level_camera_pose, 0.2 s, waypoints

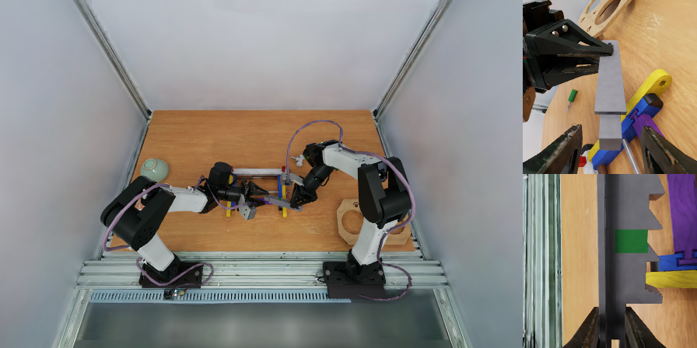R 115 773 330, -53 73 -43, 5 53 85, 15. L 9 758 347, 94 35 2, -29 81 -50, 42. Camera 858, 0 86 51, 100 0 0
R529693332447573457505553585015 L502689337594535502471581450042

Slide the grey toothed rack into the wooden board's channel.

R529693332447573457505553585000 L502689337594534502471582450000
